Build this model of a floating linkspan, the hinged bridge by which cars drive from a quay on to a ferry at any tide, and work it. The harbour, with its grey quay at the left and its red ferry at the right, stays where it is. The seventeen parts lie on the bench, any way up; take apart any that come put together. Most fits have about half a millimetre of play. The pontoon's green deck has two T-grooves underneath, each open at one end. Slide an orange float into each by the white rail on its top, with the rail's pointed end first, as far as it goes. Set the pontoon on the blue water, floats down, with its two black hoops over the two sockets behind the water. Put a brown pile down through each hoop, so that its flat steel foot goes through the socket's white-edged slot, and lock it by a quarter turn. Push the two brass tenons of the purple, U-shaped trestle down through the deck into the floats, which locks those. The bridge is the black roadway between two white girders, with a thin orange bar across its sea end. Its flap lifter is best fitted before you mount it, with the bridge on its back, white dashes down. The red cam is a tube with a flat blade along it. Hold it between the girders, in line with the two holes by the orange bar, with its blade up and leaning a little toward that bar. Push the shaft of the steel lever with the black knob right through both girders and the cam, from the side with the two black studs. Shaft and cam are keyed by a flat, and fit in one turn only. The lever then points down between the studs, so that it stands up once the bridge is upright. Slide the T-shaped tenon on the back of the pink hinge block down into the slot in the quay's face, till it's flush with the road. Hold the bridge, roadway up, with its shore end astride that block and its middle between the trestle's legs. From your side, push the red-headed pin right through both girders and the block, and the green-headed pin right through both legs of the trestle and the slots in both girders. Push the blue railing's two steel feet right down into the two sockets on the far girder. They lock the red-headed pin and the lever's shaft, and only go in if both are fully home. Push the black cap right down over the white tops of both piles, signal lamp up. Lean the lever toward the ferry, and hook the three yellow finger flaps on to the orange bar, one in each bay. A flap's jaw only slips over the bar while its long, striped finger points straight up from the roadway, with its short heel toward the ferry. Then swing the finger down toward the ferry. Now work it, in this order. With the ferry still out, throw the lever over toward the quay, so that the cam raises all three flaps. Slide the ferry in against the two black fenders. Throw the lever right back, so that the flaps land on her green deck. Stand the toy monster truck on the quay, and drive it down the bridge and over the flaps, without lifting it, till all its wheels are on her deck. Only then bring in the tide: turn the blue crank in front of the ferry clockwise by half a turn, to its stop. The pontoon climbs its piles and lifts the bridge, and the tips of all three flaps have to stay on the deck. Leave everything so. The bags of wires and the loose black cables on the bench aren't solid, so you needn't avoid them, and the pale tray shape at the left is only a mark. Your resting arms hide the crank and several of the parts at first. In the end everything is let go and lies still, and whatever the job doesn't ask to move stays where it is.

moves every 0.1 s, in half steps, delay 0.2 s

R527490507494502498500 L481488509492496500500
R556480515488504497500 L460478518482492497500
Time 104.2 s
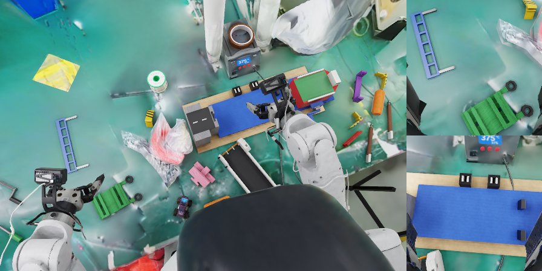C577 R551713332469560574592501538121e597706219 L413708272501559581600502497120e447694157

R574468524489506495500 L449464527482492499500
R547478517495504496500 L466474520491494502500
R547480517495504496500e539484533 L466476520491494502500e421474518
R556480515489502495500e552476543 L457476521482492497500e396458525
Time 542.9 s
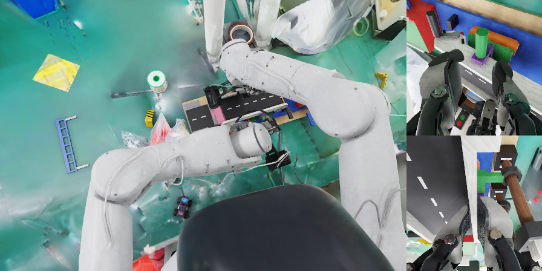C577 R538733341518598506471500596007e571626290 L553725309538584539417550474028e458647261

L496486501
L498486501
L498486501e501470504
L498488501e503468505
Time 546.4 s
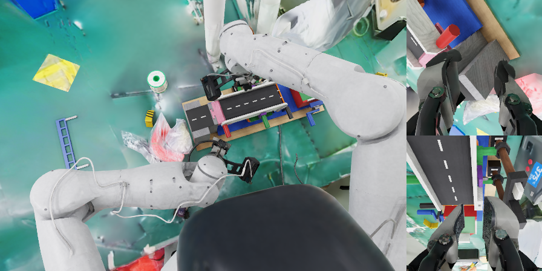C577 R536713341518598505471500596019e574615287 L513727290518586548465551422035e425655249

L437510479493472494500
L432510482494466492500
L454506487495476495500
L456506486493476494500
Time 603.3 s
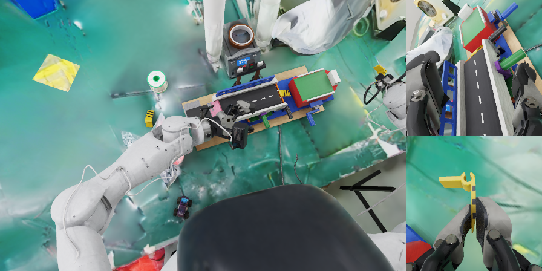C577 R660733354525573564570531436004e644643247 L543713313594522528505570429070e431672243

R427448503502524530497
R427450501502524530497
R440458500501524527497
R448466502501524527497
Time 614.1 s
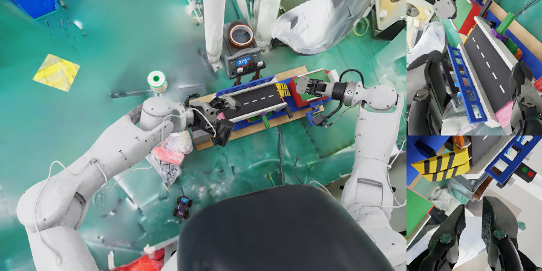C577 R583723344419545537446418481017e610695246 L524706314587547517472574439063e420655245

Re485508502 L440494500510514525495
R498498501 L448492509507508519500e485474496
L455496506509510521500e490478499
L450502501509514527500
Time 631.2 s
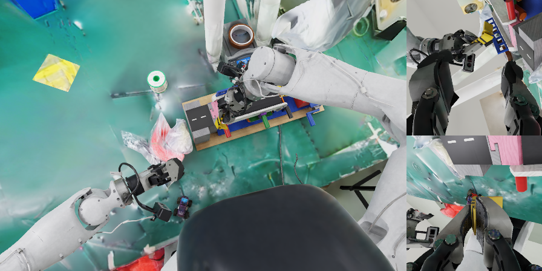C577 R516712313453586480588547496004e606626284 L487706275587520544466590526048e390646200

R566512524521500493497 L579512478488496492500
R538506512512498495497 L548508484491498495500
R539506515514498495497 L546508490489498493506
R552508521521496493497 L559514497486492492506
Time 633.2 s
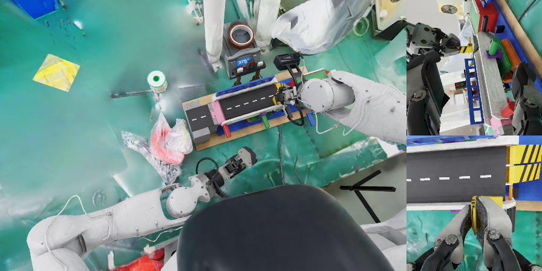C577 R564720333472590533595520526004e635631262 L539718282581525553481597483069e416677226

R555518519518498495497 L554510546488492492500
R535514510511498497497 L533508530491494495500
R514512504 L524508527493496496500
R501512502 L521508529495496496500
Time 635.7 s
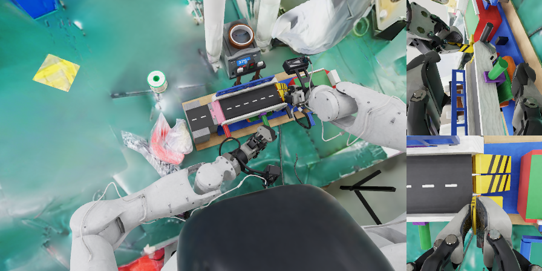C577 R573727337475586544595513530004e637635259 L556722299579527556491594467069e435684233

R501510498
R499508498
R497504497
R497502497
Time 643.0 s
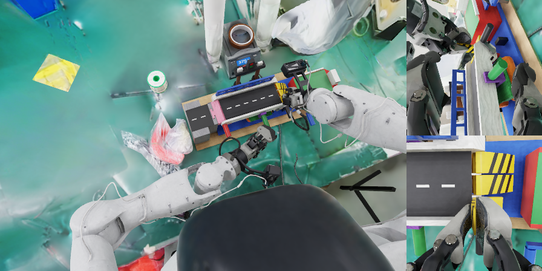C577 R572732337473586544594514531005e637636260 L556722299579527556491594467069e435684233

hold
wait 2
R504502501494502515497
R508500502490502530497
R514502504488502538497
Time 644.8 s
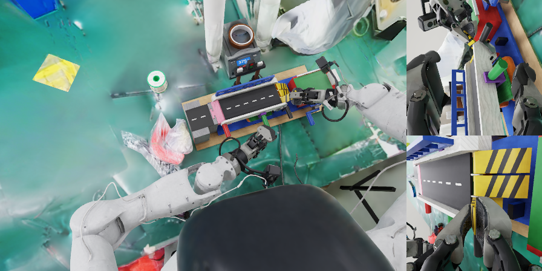C577 R577734339415547524552584516005e632649265 L556722299579527556491594467069e435684233

hold
hold
R502500501500500500515
R500500500500500500515
R500500500500500500511
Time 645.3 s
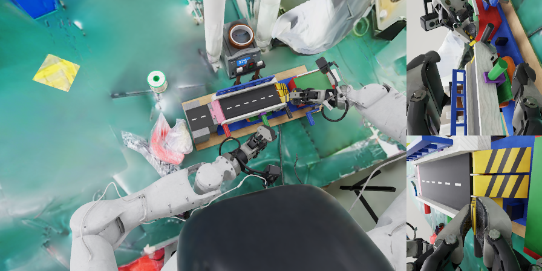C577 R577734339415547524551584516005e631650265 L556722299579527556491594467069e435684233

hold
hold
hold
hold
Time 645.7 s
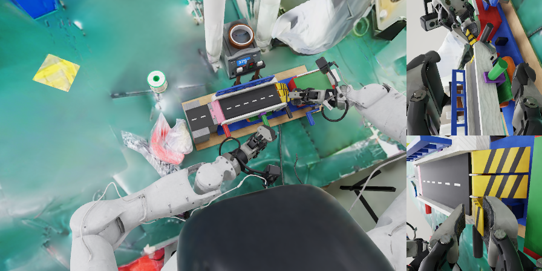C577 R577734339415547524551584516017e632650265 L556722299579527556491594467069e435684233

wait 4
R520488495
R538478490
R555454488
R556434484
R535446487503500488500
R506466485502496476500
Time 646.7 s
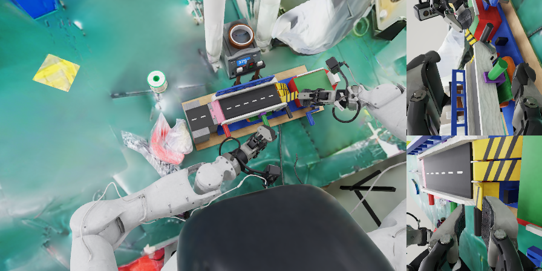C577 R587727335415547524551584516017e636647259 L556722299579527556491594467069e435684233

R482482483504494470505
R479494484505494468505
R478498482505492468505
R479500484505492466500
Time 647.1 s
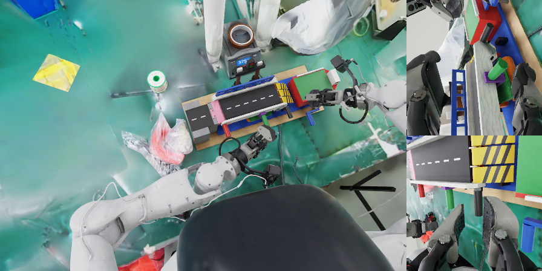C577 R588726331428565522569570518021e642642251 L556722299579527556491594467069e435684233

R478502482505492466505
R477502479505492466500
R478502482503492466500
R480502482503492468500
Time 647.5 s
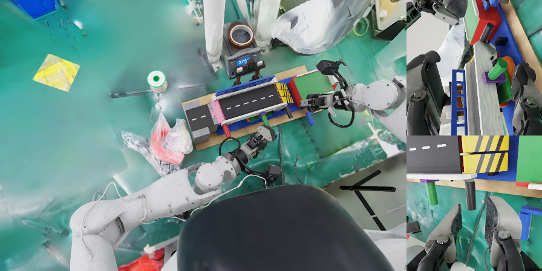C577 R586727328444580521582552522026e643641248 L556722299579527556491594467069e435684233

R479502484504492470500e496506507
R479502484502494476500
R480506482501496482500
R487506486499496487500
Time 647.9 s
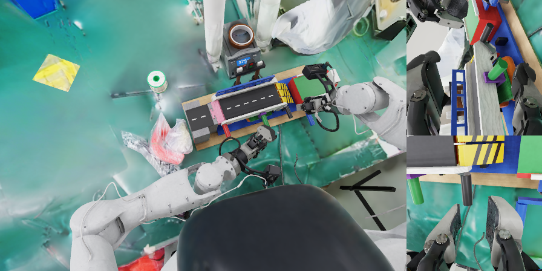C577 R583728325465591521592529527027e643640249 L556722299579527556491594467069e435684233

R489504489500496485500
R491506489501496482500
R485504486501494482500
R489504489500494484500
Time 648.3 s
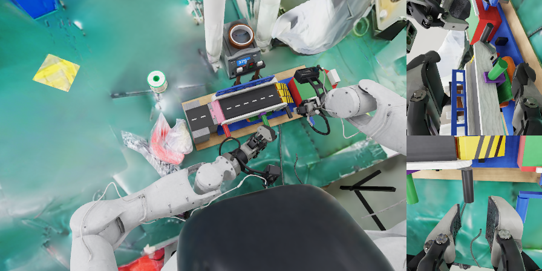C577 R582730323476595521594518528027e642640251 L556722299579527556491594467069e435684233

R491502494500496492500
R495502496
hold
hold
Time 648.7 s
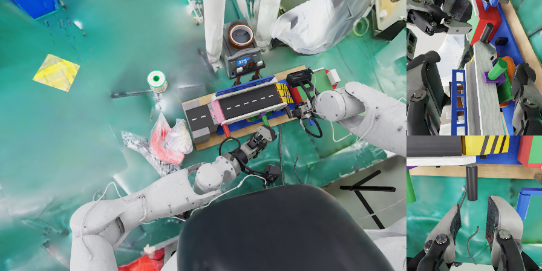C577 R580730322482596521595511530027e641640254 L556722299579527556491594467069e435684233

hold
R494526500
R486550505
R491556504
R495550505
R497532503498500499492
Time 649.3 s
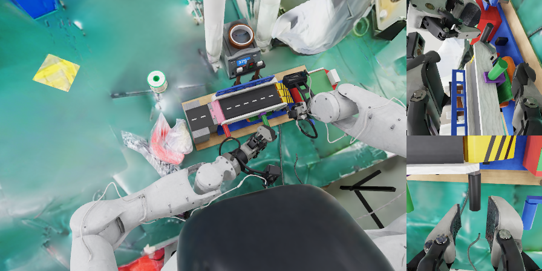C577 R578737323482596521595511531027e639641257 L556722299579527556491594467069e435684233

R498518499498500499492
R494500498500500500492
R488490497
R481486495
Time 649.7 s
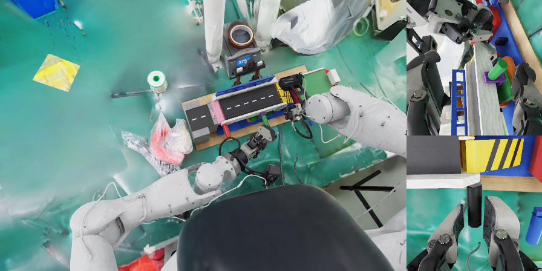C577 R578741323483596521595511530019e637642260 L556722299579527556491594467069e435684233

R475484493
R467486491
R464490488
R468498489
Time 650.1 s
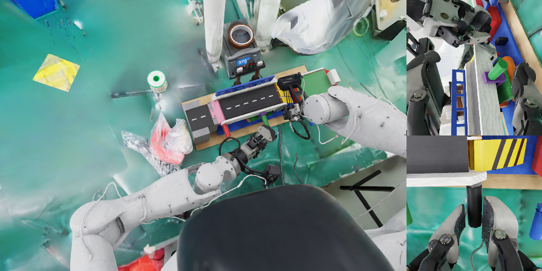C577 R575739322483596521595510530018e637642260 L556722299579527556491594467070e435684233

R473502493
R479502494
R485504496
R485506496
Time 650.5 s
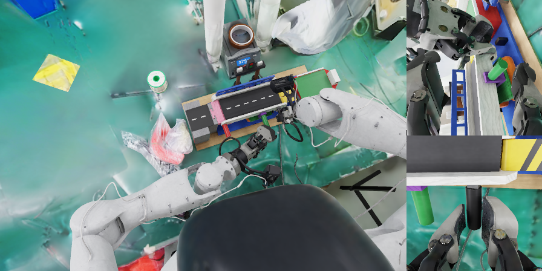C577 R569739320483596521595511531017e635642262 L556722299579527556491594467070e435684233

R485508494
R489504495e498512501
R488506497
R488508497
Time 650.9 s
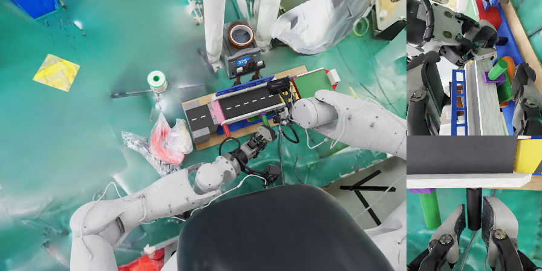C577 R567740320483596521595510531017e634643263 L556722299579527556491594467070e435684233

R493506496
hold
hold
hold
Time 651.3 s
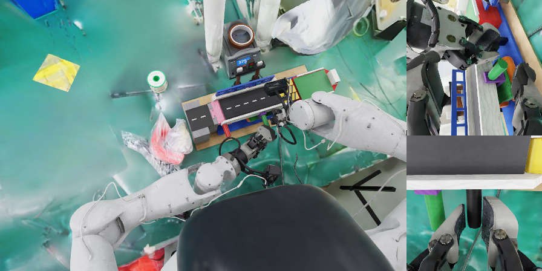C577 R566741319483596521595511531017e634644264 L556722299579527556491594467070e435684233

R499500502499500502511
R499500502499500502511
R501500502500500500507
hold
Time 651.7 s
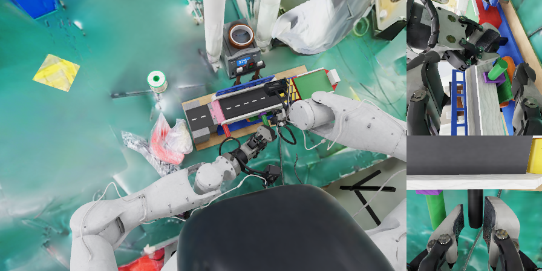C577 R565741319482596520594511531023e634644264 L556722299579527556491594467070e435684233

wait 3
R504478495
R507458489
R527444501506500502500
R546440513512502501500
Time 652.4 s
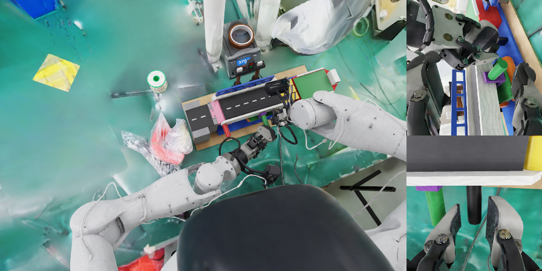C577 R566738318482596520594511531027e635644262 L556722299579527556491594467070e435684233

R562462525516502502500
R562484531518502503500
R565498534516504502500
R542502520510502501500
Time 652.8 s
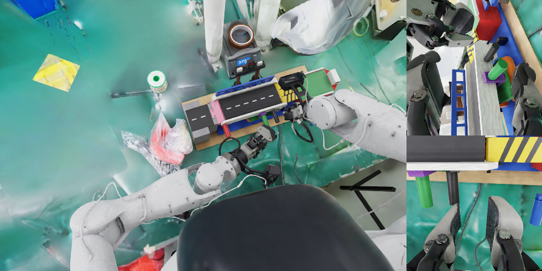C577 R575729322481594528594509532027e641641253 L556722299579527556491594467070e435684233

R544502520510502501500
R553500527514500502500
R572502534518504501500
R547504519510504501500
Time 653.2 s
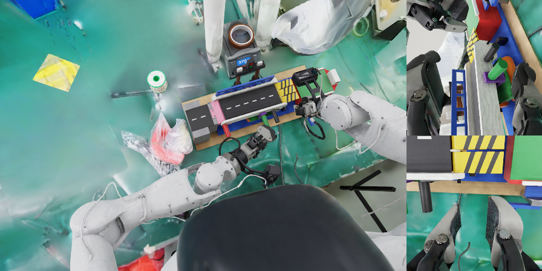C577 R586728329480590539594507532027e644641247 L556722299579527556491594467070e435684233

R545504517508504500505
R553500527512500501505
R572502532516502502500
R547504519508504500500
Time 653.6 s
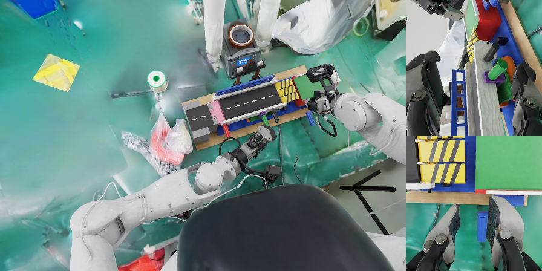C577 R596728334479585548595505532031e646641242 L556722299579527556491594467070e435684233

R547506517508504500500
R553502527512500501500
R569502529515504500500
R547504519508504500500
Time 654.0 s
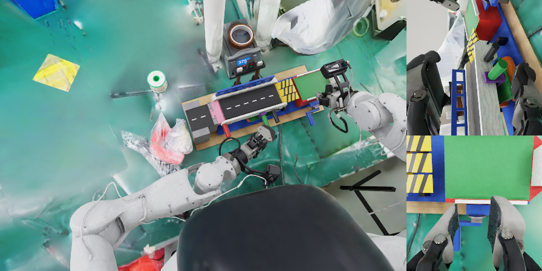C577 R606728340478580556595504532032e647641239 L556722299579527556491594467070e435684233

R536504514506502502500
R533502515508500500500
R534502513508502500500
R526504509506502502500
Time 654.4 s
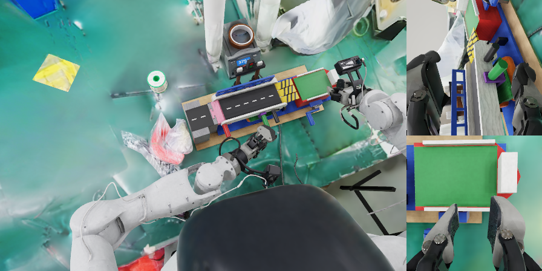C577 R614727344479576561595502531032e647641238 L556722299579527556491594467070e435684233

R523504506504500501500
R519504505504500499500
R517504507
R514504504502500501500
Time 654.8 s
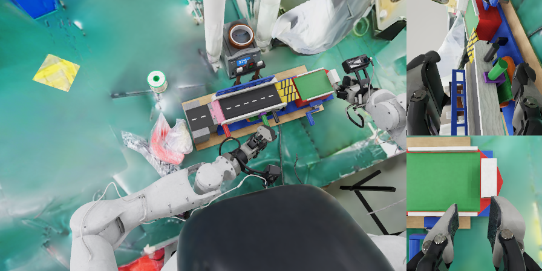C577 R619727347479573565595501530032e647642238 L556722299579527556491594467070e435684233

R513502506
R513502506504502501500
R508502502
R503506497
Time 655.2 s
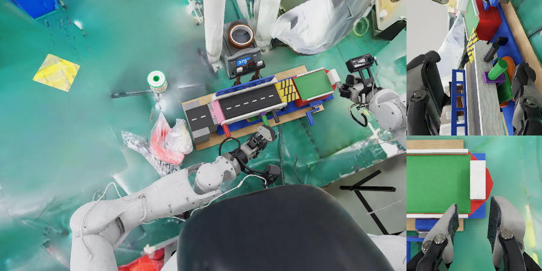C577 R622727349479571567595501530032e647642238 L556722299579527556491594467070e435684233

R501504498
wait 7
R495518517
R492536535498498499500
R489542534
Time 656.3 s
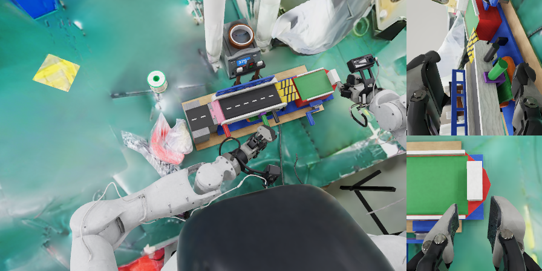C577 R622729350479571568596501529032e646642241 L556722299579527556491594467070e435684233

R492534529
R494522515500500500491
R496510507500500500491
R490504497500500500492
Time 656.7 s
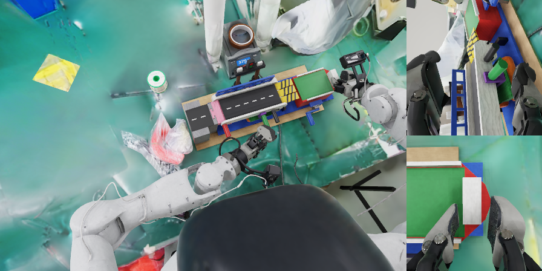C577 R620735355478571567595501530031e643643248 L556722299579527556491594467070e435684233

R483502495
R473500493
R470500490
R468500489
